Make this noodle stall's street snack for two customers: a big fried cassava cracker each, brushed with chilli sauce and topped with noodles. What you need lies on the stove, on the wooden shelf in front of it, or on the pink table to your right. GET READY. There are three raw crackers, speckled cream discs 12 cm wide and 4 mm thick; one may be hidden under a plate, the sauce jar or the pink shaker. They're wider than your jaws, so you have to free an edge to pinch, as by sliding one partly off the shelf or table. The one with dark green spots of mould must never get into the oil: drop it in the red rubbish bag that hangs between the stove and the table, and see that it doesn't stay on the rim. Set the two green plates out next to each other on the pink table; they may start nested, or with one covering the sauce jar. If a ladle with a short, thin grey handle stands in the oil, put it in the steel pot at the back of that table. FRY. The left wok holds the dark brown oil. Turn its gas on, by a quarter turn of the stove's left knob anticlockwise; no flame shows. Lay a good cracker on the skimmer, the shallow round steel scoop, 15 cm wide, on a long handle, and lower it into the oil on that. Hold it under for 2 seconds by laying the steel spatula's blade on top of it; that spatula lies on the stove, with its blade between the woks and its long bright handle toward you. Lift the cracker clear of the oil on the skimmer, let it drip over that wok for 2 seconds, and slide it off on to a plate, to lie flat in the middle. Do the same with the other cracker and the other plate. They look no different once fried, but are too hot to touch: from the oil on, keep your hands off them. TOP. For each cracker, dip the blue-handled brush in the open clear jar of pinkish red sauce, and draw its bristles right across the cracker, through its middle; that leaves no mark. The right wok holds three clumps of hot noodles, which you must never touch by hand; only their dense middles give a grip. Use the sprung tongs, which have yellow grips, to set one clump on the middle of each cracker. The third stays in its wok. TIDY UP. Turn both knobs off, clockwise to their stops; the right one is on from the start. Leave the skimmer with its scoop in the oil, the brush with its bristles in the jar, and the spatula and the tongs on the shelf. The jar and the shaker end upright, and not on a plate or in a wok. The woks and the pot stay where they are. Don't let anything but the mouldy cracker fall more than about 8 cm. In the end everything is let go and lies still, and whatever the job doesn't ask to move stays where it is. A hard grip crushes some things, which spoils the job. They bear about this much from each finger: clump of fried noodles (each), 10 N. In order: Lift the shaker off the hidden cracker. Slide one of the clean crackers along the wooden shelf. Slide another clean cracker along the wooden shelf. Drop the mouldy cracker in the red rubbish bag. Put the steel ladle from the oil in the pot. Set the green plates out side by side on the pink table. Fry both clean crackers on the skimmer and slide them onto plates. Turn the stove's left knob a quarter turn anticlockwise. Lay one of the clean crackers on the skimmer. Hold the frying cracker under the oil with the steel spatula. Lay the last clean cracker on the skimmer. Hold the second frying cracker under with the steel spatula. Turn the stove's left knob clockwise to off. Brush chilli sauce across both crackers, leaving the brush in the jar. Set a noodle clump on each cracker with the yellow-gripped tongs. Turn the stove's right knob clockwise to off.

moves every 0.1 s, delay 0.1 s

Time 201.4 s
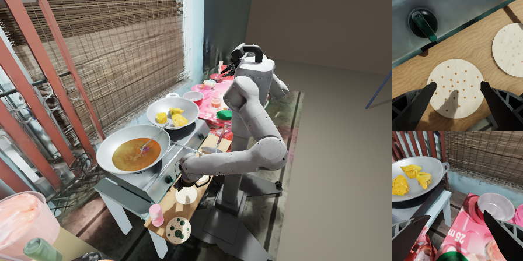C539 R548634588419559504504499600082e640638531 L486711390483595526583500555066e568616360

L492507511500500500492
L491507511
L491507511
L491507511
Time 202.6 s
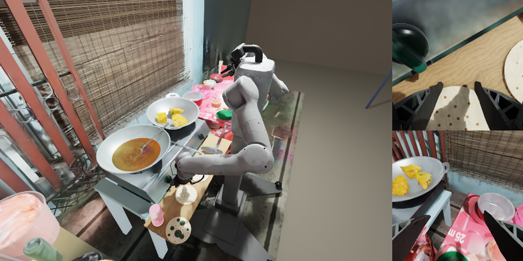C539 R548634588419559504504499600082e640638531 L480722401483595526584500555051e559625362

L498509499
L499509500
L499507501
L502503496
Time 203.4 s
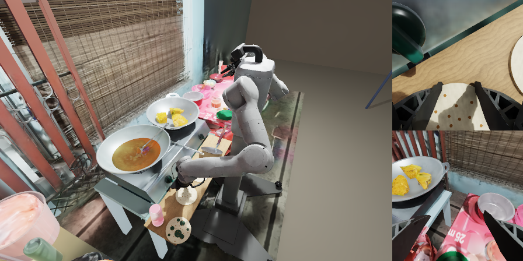C539 R548634588419559504504499600082e640638531 L481725398482595526584501555051e560625363

L508501488
L508501488
L509501487
L509501487
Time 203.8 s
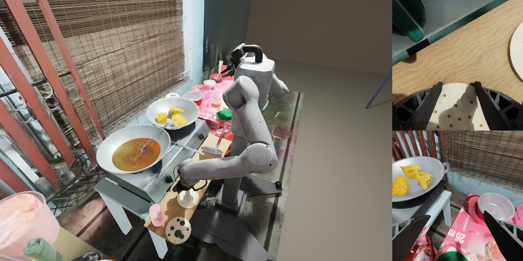C539 R548634588419559504504499600082e640638531 L484725394482595526584501555051e562623362

L509501487
L508501487
L508500487
L508500487
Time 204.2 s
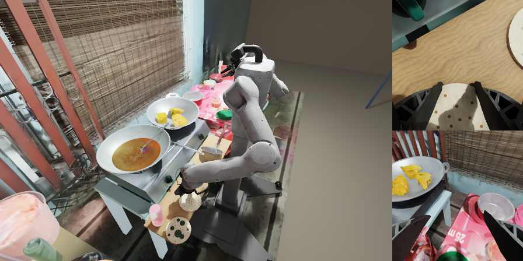C539 R548634588419559504504499600082e640638531 L487725389483595526584501555051e565621362

L508501488
L505501492
L504500493
L505500492
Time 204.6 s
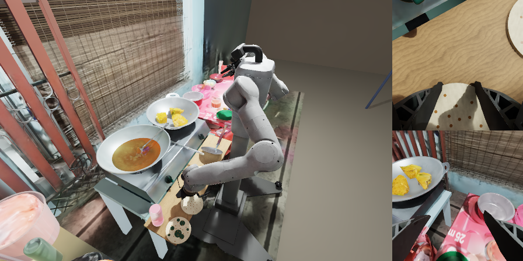C539 R548634588419559504504499600082e640638531 L489725386483595526584501555051e567620362

L504501494
L501495498
L499489501
L498487503
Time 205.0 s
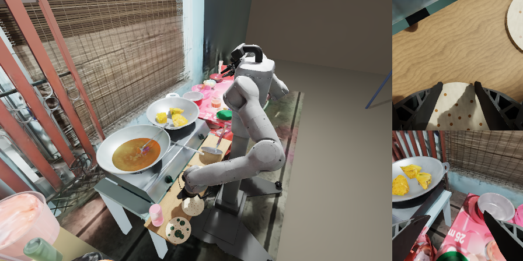C539 R548634588419559504504499600082e640638531 L490724384483595525584500555051e568618361

L498487503
L498486503
L498488503
L499493502
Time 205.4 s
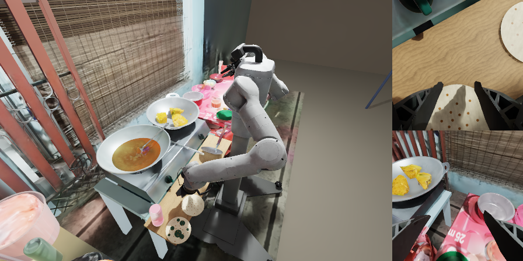C539 R548634588419559504504499600082e640638531 L489719385483595525584501555051e569617361

L500498501
hold
hold
L507498510503501500500e507501503
L526494533510505503500e527501510
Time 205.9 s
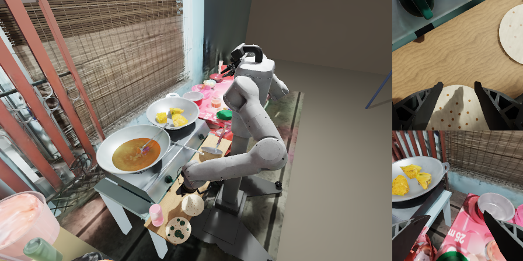C539 R548634588419559504504499600082e640638531 L489718386483595526584500555051e571616362

L544486555516510506500e549500521
L553477563517510507500e559496530
L544471556515508508500e554493532
L528477536510505506500e537493524
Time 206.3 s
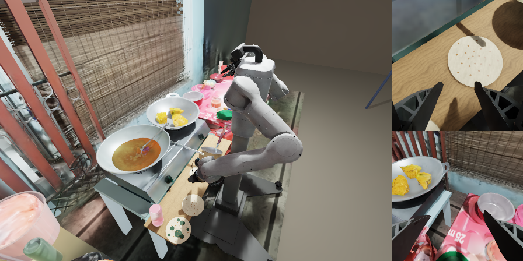C539 R548634588419559504504499600082e640638531 L505711408479586548591499542051e586616369

L511490513503501503500e517496512
L502497502
hold
hold
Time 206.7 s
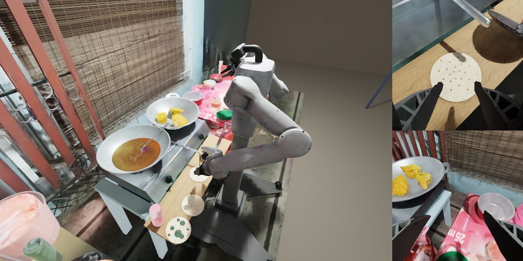C539 R548634588419559504504499600082e640638531 L510707414477582553592500540051e594614374

hold
L497502504
L495505509
L494506515
L494505515e497515506
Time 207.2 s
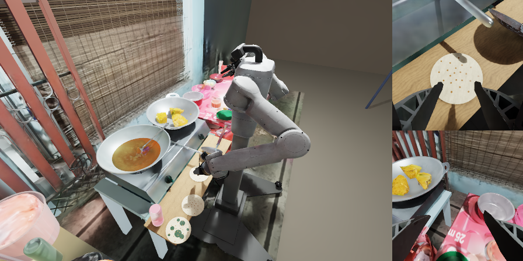C539 R548634588419559504504499600082e640638531 L509708416477582552592500540051e593616375

L494505515e497515506
L493505515
L493505515
L494506514
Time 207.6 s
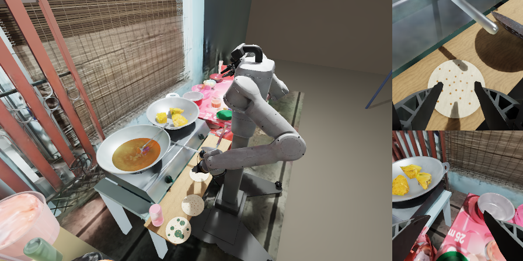C539 R548634588419559504504499600082e640638531 L507710421477582552592500540051e592621376

L494506514
L494506513
L494506513
L494507513
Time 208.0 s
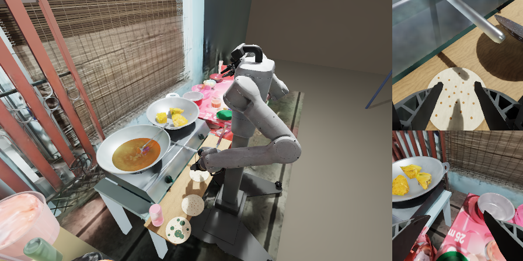C539 R548634588419559504504499600082e640638531 L504712427477582552592500540051e589624376

L497504509
L496504509
L495506510
L494507513
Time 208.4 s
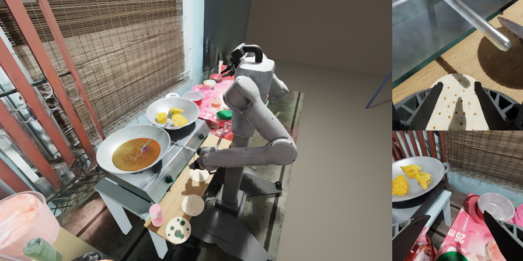C539 R548634588419559504504499600082e640638531 L503714430477582552592500540051e587627377

L495507513
L495507514
L494507513
L495504510
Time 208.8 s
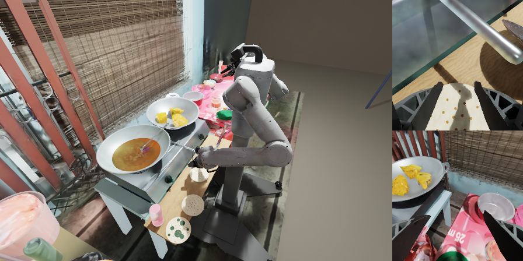C539 R548634588419559504504499600082e640638531 L501717435477582552592500540051e585631378

L497508506
L499513503
L499515503
L499510503
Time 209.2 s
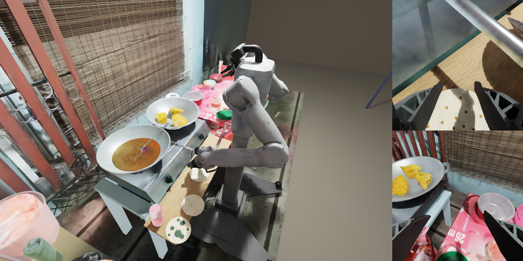C539 R548634588419559504504499600082e640638531 L500721437477582552592500540051e583634379

L499507502
L500507501
L500507501
L500506501
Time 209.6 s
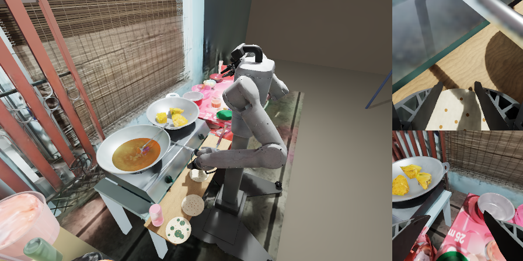C539 R548634588419559504504499600082e640638531 L499724438477582552592500540051e582635380

L502504496
L505502490
L506501486
L507501485
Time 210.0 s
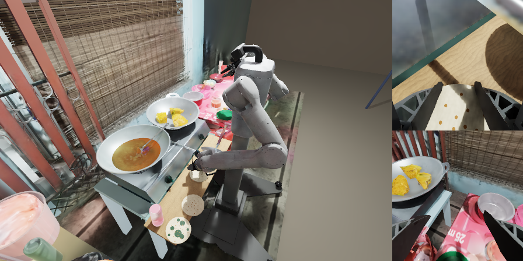C539 R548634588419559504504499600082e640638531 L500725436477582553592501540051e583634380

L507501485
L507502485
L507502485
L507501485
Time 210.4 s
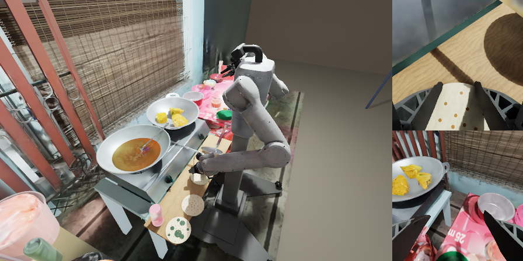C539 R548634588419559504504499600082e640638531 L502725430477582553592501540051e585632379

L508501485
L508501485
L507502485
L507502485
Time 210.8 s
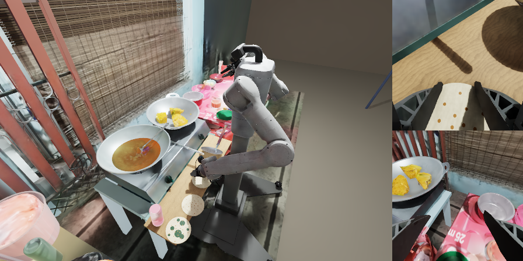C539 R548634588419559504504499600082e640638531 L505725425477582553592501540051e586629377

L505501490
L505501491
L504500491
L504501491
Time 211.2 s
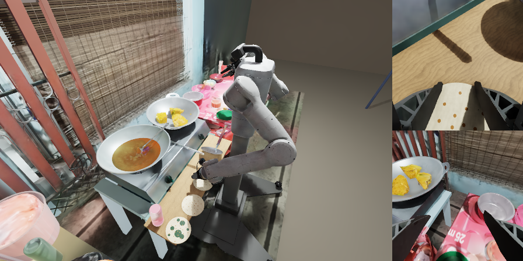C539 R548634588419559504504499600082e640638531 L507725421477582553592501540051e587627377

L504501491
L505501491
L504501493
L501495498
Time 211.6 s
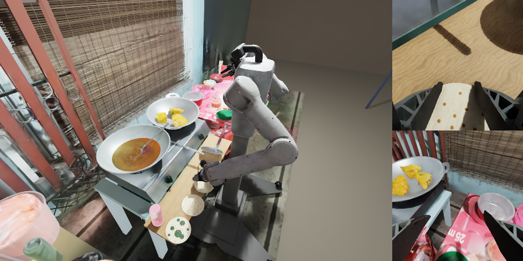C539 R548634588419559504504499600082e640638531 L508725418477582552592501540051e588626376

L499489502
L499488503
L500488503
L500486503
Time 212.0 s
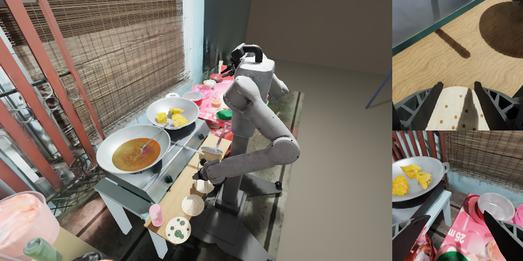C539 R548634588419559504504499600082e640638531 L508721418477582552592501540051e589624376

L499487504
L500494502
hold
hold
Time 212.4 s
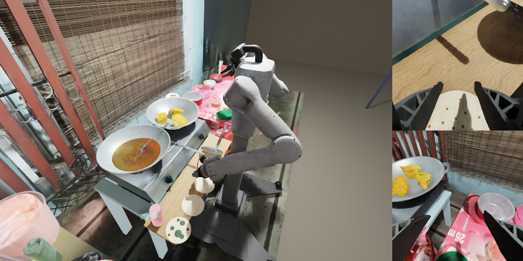C539 R548634588419559504504499600082e640638531 L507718419477582552592501540051e590622376

hold
L495500486497498504500e506498504
L485500448487492515500e522492515
L484494404476487525500e539484529
L500481382470487526500e545477538
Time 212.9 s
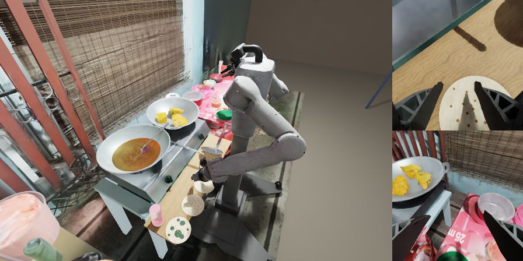C539 R548634588419559504504499600082e640638531 L502717405460583540587521544051e595620380

L518471389470490520500e540475538
L522475426479494511500e526481528
L514489469491497504500e511491513
L504498493
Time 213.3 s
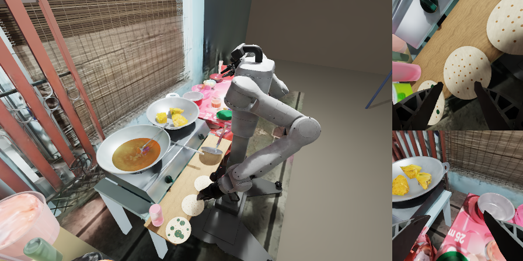C539 R548634588419559504504499600082e640638531 L507707369438578506573556539051e608613392

hold
hold
hold
L500502499e499501499
L498504496499499501500e498502498
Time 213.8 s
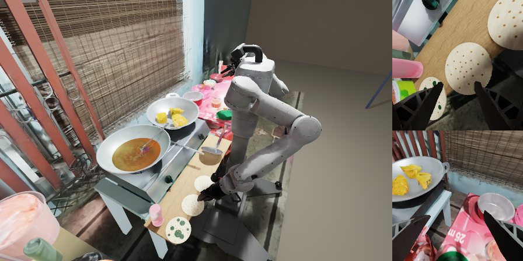C539 R548634588419559504504499600082e640638531 L507707368437578505573556539051e609613392

L495507492498497504500e497504498
L494510487497496505500e496507497
L495514484496496506500e494508496
L493515481495495508500e492510495
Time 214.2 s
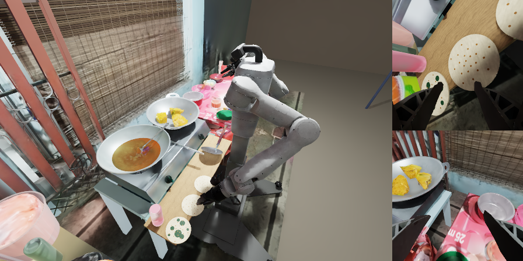C539 R548634588419559504504499600082e640638531 L505710364433574499568562539051e608614392

L495516481495495509500e491511494
L495516480493496509500e490512494
L497516481492497509500e489513494
L497514482492497510500e488513494
